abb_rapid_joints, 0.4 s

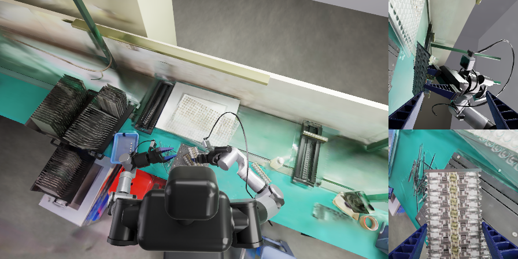R joints -22 -41 32 -115 -57 62 -61, 327 -40 112, 25 61 -75, 31 -79 -53, 74. L joints -15 25 -2 -59 125 84 103, 346 100 173, 30 -95 7, 21 13 97, 86. Camera 20 -39 1330, 38 1 -93, 1 -100 -1
T_ROB_R: MoveAbsJ [-21.6,-40.8,32.1,-114.7,-57.3,62.3,-61.2], vmax, fine, tool0;
T_ROB_R: g_MoveTo 74.2;
T_ROB_L: MoveAbsJ [-14.9,25.2,-2.3,-58.5,125.0,84.1,102.5], vmax, fine, tool0;
T_ROB_L: g_MoveTo 86.1;

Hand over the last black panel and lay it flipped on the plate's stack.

T_ROB_R: MoveAbsJ [-26.7,-35.7,43.4,-117.3,-37.1,71.5,-56.1], vmax, fine, tool0;
T_ROB_R: g_MoveTo 33.3;
T_ROB_L: MoveAbsJ [-17.0,27.4,-1.2,-51.9,126.2,88.7,105.0], vmax, fine, tool0;
T_ROB_L: g_MoveTo 86.8;
